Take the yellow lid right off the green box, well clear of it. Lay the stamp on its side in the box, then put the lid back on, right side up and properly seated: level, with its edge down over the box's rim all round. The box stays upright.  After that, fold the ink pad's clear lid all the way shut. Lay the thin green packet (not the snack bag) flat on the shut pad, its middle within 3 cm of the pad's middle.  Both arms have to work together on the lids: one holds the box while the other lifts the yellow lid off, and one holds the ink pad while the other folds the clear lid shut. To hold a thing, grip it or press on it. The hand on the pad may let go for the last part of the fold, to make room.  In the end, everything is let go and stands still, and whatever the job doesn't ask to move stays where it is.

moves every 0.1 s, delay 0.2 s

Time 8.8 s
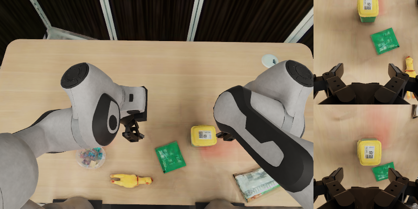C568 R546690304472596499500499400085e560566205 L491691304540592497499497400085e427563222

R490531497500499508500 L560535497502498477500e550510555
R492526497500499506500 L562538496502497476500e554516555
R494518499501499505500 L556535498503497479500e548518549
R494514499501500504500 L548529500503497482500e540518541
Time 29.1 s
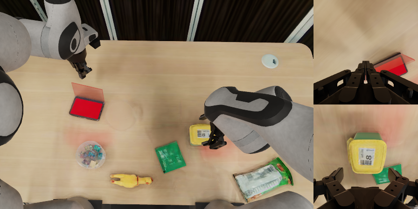C568 R536708303460592498507501400085e562563232 L426708359493598484575495434001e426575274

R434508514503479480460
R434508516505478480460
R436506515508478481460
R437506514509478482460
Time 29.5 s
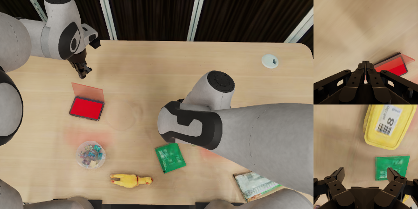C568 R514710306483598494534500406076e552563237 L426708359493598484575495434001e426575274

R435509512511478483460
R434510513512478484460
R434510514514478485460
R434510512515478486469
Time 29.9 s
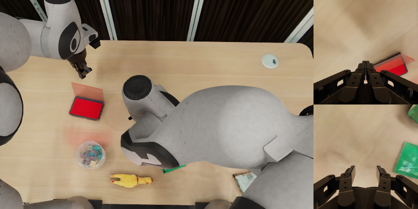C568 R487713311507600506564500423036e537567248 L426708359493598484575495434001e426575274

R433510511517478487478
R433510511518478489488
R435509512518479492500
R439509511517480494500
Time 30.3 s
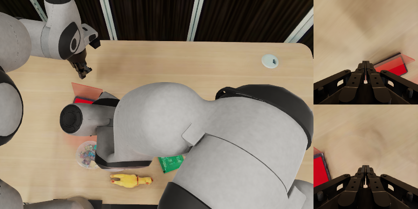C568 R459717314519593531586499450002e519576256 L426708359493598484575495434001e426575274

R453507510514485496500
R464505507511489497499
R483501505506494499499
R494498504503499500499
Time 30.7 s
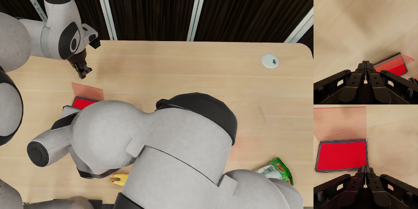C568 R437721317516582554597499474001e505585256 L426708359493598484575495434001e426575274

R501498502
R500498501
R499498500
hold
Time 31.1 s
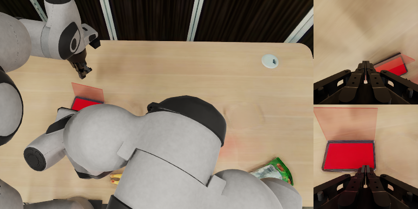C568 R434722318515580558597499477001e502587256 L426708359493598484575495434001e426575274

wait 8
R501501501 L500503499
R501503502 L500506498
R501504503 L500506499
R501505504 L499507500
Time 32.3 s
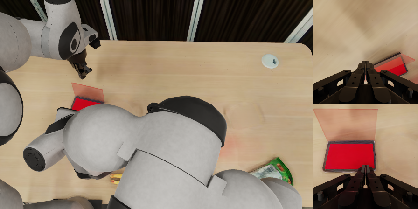C568 R434721318515580558597499477001e502587256 L426708359493598483575495434001e426575274

R500505504 L499507500
R500504503 L499507499
R500504503500499501499 L500507499
R501504504 L499507499
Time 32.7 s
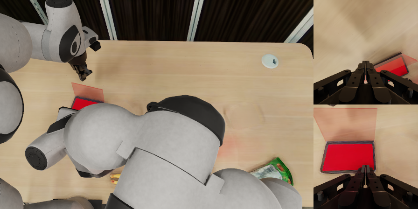C568 R434723320515580558597499476001e502588257 L426711358493598483575494434001e425575274

R501504504 L499506500
R501504502 L499507500
R499503500 L499507500
R499503500 L499507499
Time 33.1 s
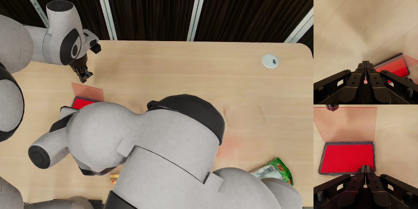C568 R435724320514580558597499477001e502588257 L426713357493598483575495434001e425576275

R499504500 L499504500
R499504501
R499505501
R499505501
